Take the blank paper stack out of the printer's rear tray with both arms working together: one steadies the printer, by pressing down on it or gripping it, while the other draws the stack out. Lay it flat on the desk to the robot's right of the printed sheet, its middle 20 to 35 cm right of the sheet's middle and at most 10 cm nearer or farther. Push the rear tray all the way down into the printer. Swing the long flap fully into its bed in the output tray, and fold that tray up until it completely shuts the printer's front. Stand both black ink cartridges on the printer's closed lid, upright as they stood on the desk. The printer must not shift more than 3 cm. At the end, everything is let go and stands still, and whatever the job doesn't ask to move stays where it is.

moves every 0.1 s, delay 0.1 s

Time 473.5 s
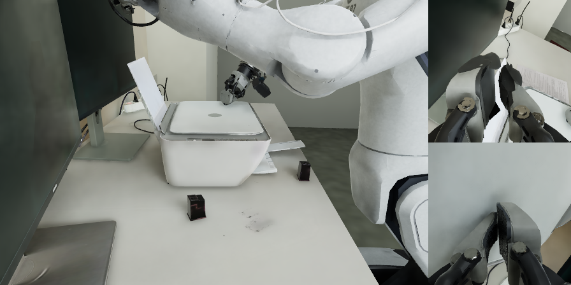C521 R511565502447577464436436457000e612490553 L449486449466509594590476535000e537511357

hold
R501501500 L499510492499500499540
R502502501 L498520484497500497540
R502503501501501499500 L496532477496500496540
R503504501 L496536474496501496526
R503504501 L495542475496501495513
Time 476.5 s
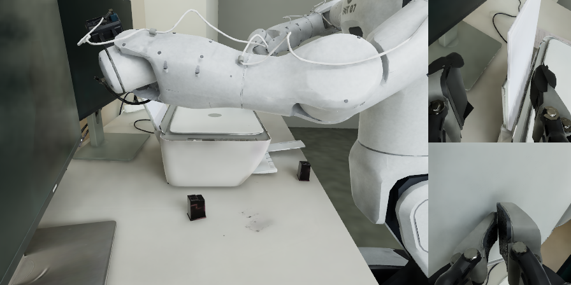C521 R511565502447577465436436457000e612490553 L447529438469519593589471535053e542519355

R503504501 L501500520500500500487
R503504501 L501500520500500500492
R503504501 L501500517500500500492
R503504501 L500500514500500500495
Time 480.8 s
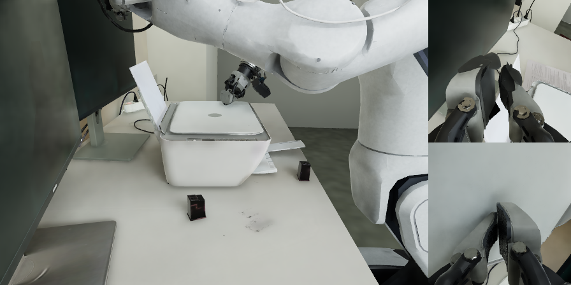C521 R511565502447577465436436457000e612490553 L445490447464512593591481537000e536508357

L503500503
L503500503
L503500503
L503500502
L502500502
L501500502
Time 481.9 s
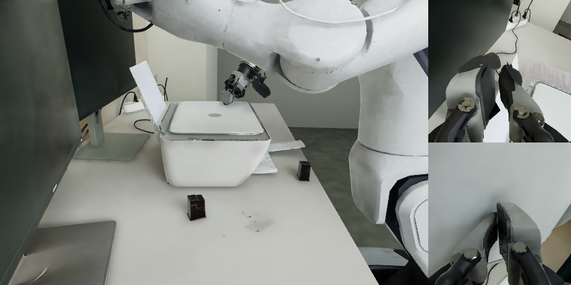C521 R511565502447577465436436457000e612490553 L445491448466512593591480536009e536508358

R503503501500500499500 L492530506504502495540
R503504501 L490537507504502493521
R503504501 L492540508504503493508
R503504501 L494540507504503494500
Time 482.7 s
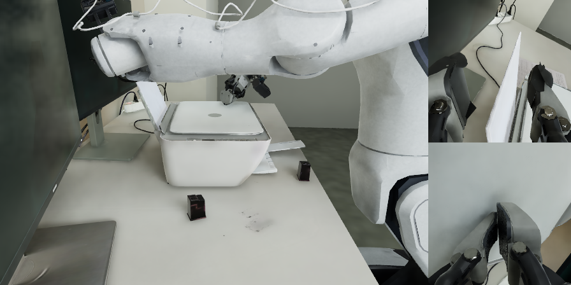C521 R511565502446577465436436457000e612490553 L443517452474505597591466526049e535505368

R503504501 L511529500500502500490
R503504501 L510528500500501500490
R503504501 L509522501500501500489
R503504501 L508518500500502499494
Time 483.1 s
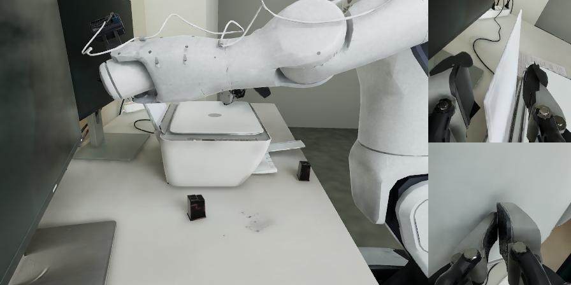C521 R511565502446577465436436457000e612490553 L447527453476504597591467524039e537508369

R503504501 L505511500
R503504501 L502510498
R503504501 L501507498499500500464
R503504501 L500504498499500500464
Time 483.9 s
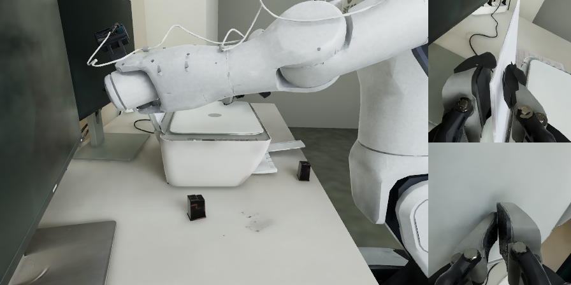C521 R511565502446577465436436457000e612490553 L448530453478504597591466522006e537509368

R503504501
R503504501
R503504501
R503504501
R503504501
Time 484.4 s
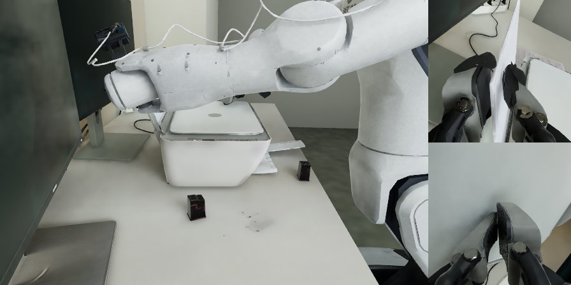C521 R511565502446577465436436457000e612490553 L448530453478504597591466523006e537509368

R503504501
R503504501
R503504501
R503504501
R503504501
R503504501
R503504501
R503504501
R503504501 L499497500
R503504501 L498493500
R503504501 L496489500
R503504501 L495484500
R503504501 L494480501
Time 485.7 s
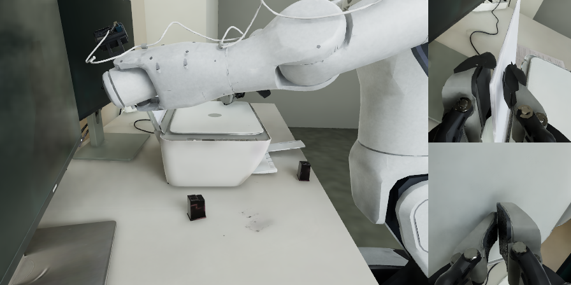C521 R511565502446577465436436457000e612490553 L448529452478506597591466523006e536508368

R503504501 L494478501502499502495
R503504501 L494478501502499502495
R503504501 L495481501
R503504501 L496486501
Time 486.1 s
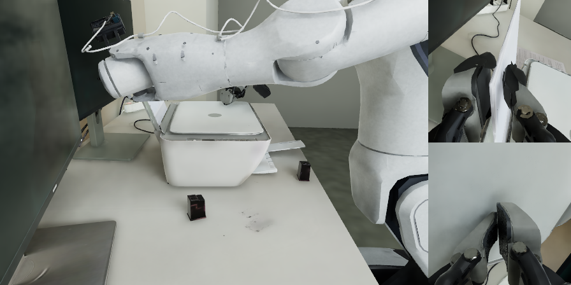C521 R511565502446577465436436457000e612490553 L446525452478506597591467523006e536506368

R503504501 L497489501
R503504501 L499492502
R503504501 L499492502
R503504501 L499492502
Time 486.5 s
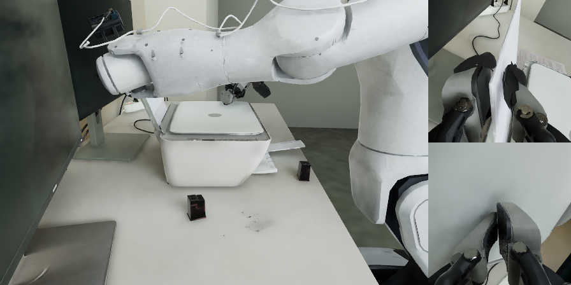C521 R511565502446577465436436457000e612490553 L446523452477506597591467523006e535505368

R503504501 L499493502
R503504501 L499494502
R503504501 L499495501
R503504501 L500497500
R503504501
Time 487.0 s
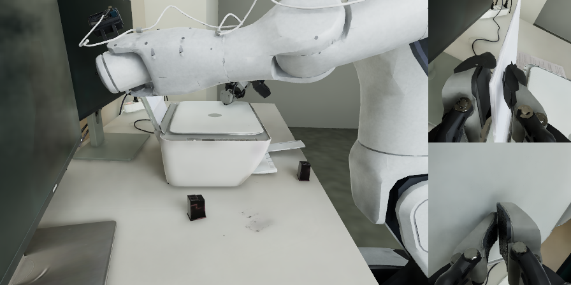C521 R511565502446577465436436457000e612490553 L445521453477505597592467523006e535505368

R503504501
R503504501
R503504501
R503504501
R503504501 L498496500
R503504501 L497491500
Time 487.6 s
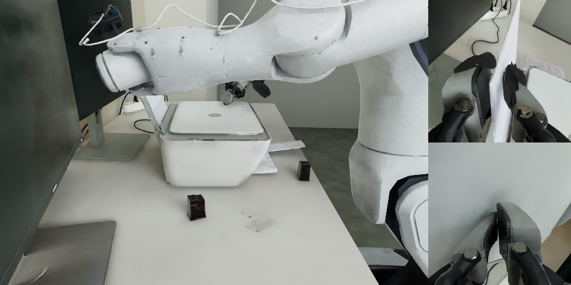C521 R511565502446577465436436457000e612490553 L445521453477504597592467523006e535505368

R503504501 L496484500
R503504501 L495479500501500502495
R503504501 L495478500
R503504501 L496480501
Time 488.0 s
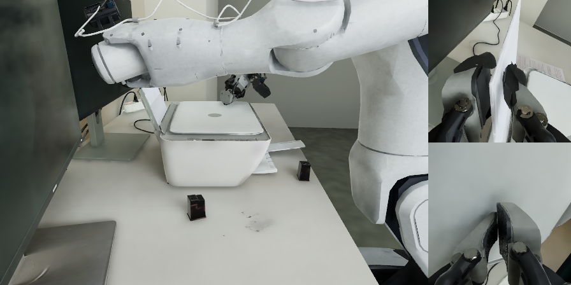C521 R511565502446577465436436457000e612490553 L443515452477504597592468523006e534502369

R503504501 L498490502
R503504501 L499495502
R503504501 L500497501
R503504501 L501497501
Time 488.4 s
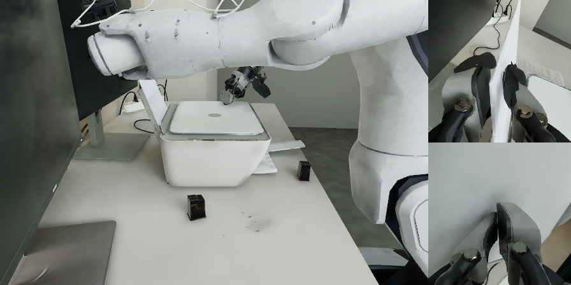C521 R511565502446577465436436457000e612490553 L443513452477504597592468523006e534500369

R503504501 L501498502
R503504501
R503504501
R503504501
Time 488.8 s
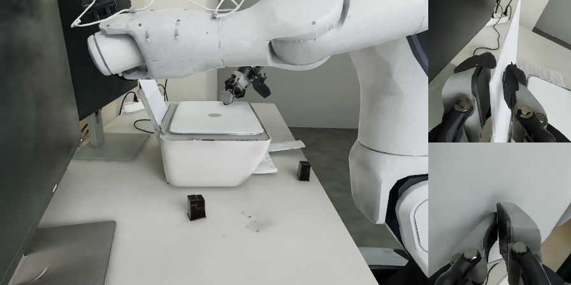C521 R511565502446577465436436457000e612490553 L443513452477504597592468523006e534500369

R503504501
R503504501
R503504501
R503504501
R503504501
R503504501 L499494500
R503504501 L498488500500500501495
R503504501 L497482499
R503504501 L496478499500500502495
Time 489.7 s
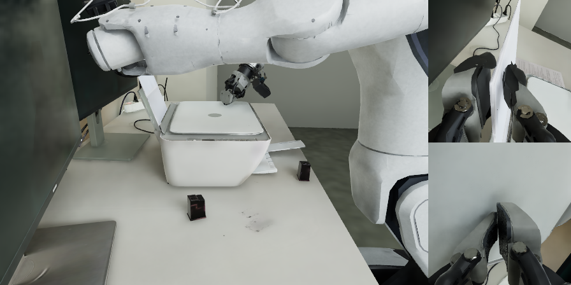C521 R511565502446577465436436457000e612490553 L443511453477505597592469523006e534499369

R503504501 L496478498
R503504501 L496478499502500502495
R503504501 L498491499
R503504501 L498496499
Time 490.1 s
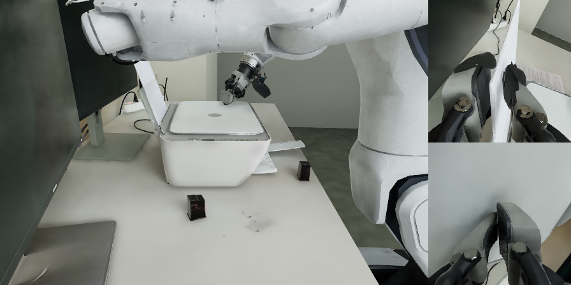C521 R511565502446577465436436457000e612490553 L442503453477503597593471523006e533496369

R503504501
R503504501
R503504501
R503504501
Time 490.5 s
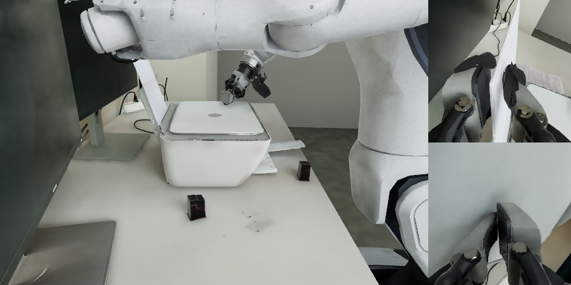C521 R511565502446577465436436457000e612490553 L441503452477503597593471523006e533495370

R503504501
R503504501
R503504501
R503504501
R503504501
R503504501
R503504501
R503504501 L500495500500500501495
R503504501 L500491500
R503504501 L500487499500500502495
R503504501 L500488499499500502495
R503504501 L500488499499500502495
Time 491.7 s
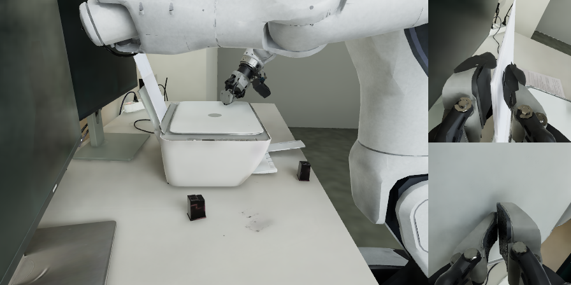C521 R511565502446577465436436457000e612490553 L441498453477502597594473522006e532495369

R503504501 L500488499499500502495
R503504501 L499488499499500502496
R503504501 L499490499
R503504501 L499495499
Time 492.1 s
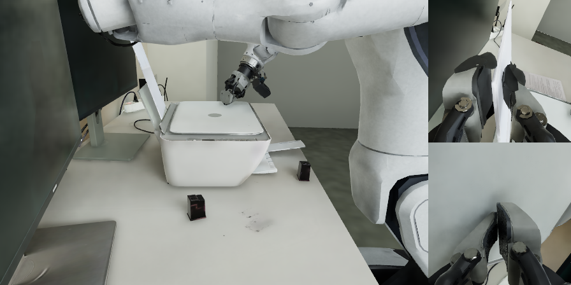C521 R511565502446577465436436457000e612490553 L441493453477502597594475522005e532494368

R503504501
R503504501 L500503499
R503504501 L500503499
R503504501 L500504499
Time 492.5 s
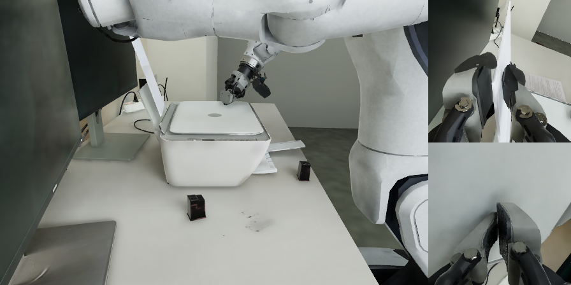C521 R511565502446577465436436457000e612490553 L441492453477502597594476522005e532493368

R503504501 L499504499
R503504501 L499503499
R503504501 L500503500
R503504501
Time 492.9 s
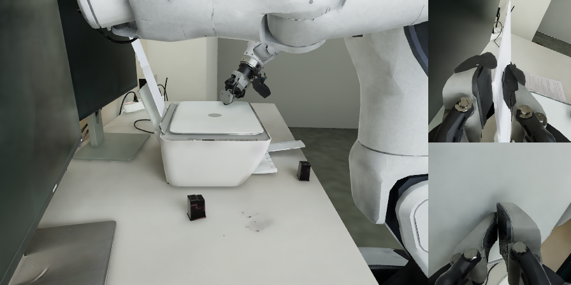C521 R511565502446577465436436457000e612490553 L441492452477502597594475523005e532494368

R503504501
R503504501
R503504501
R503504501
R503504501 L501495500500500502496
R503504501 L503489499500500503496
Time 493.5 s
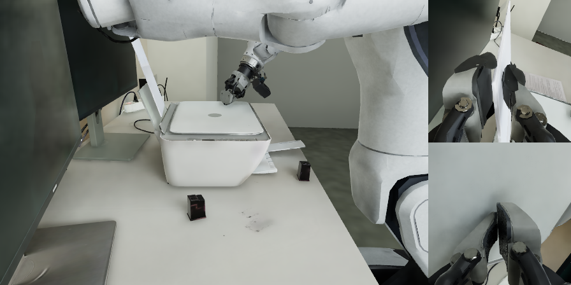C521 R511565502446577465436436457000e612490553 L442492453478502597595476522005e532495366

R503504501 L507483497501498503496
R503504501 L511480495501497503496
R503504501 L517482493503497500496
R503504501 L520484492504496497496
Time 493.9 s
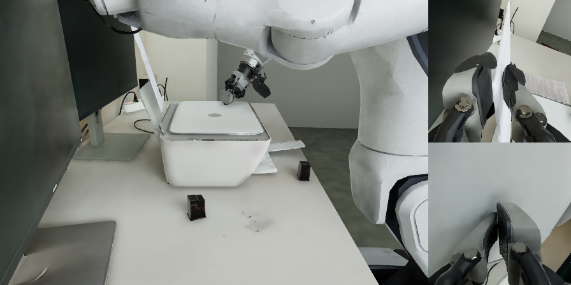C521 R511565502446577465436436457000e612490553 L445486451473502596594478527004e534502359

R503502501 L521492491506495491497
R503500501 L520496490508495487498
R503492500 L518503491510496483498
R503483499499500500500 L516505491511497480498
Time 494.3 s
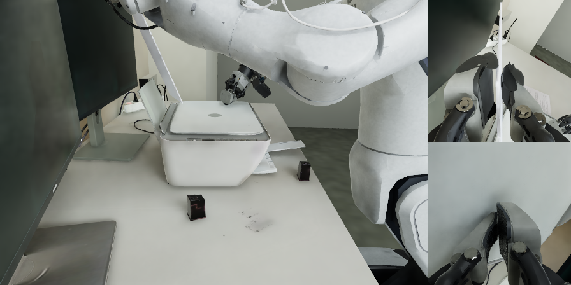C521 R512565502448578466435438457000e614491553 L452485447465498594585458531003e539513352

R501467496495499506514 L514507491511497478498
R499456494493499511508 L513506490511496478498
R501449492490499516512 L514506490512496479498
R503444489488499519507 L514507490512496479498
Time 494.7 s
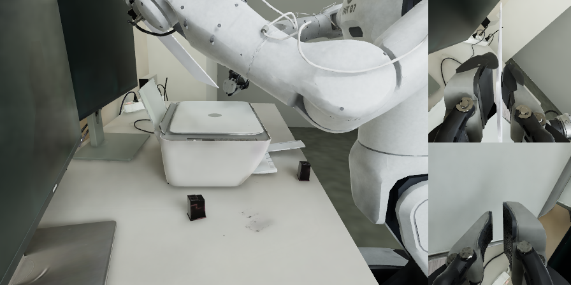C521 R514551500440568457444426463009e624494551 L457488443458496591564428527003e546523350

R505443490486499520515 L512509491512496478498
R506442489486499522511 L512509492512497479498
R507444490486499522516 L510512494512497479498
R508444489486499521511 L509515494512497479498
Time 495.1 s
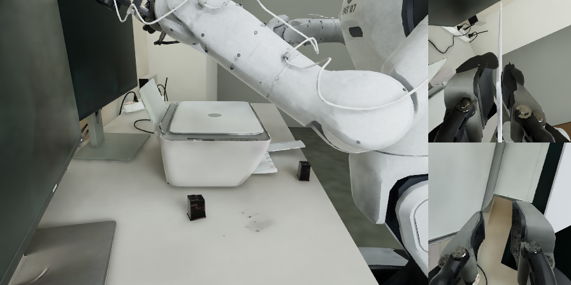C521 R516529495425537445469407480028e639501545 L460494440451497587536408517003e554532351

R507446491486499520516 L508516495511497480498
R507448490487499519511 L507516495511497480498
R506457492489499516511 L506512496510497483498
R506463492491499513506 L505510497508498487498
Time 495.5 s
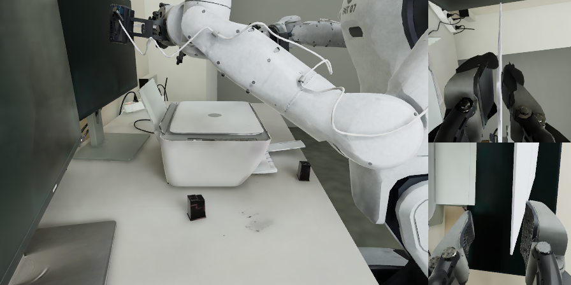C521 R519510491420506440494400498045e647506539 L463502438447499584507400504003e560538354

R503479496496499507500 L503503499505499494498
R501491498499499503500
R500495500 L501497500
R500496500 L501496500
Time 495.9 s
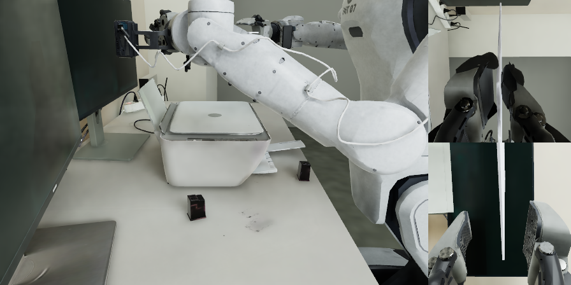C521 R519506490421500439499400502048e648508538 L463504437446500584502400501003e563540356

R500496500 L501496500
R500496500 L501497500
R500497500
R500497500
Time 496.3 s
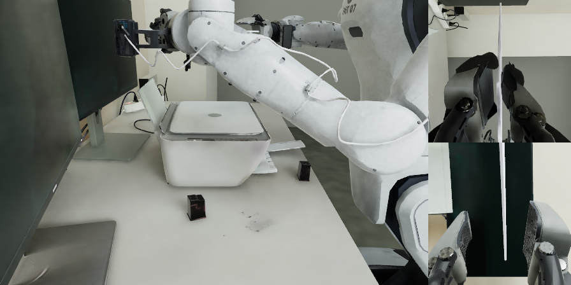C521 R519505490421499439499400502048e648508538 L464503437446499584502400500003e563540356

hold
hold
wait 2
R495500497500501500500
R490500495500502500500 L500500500500498500498
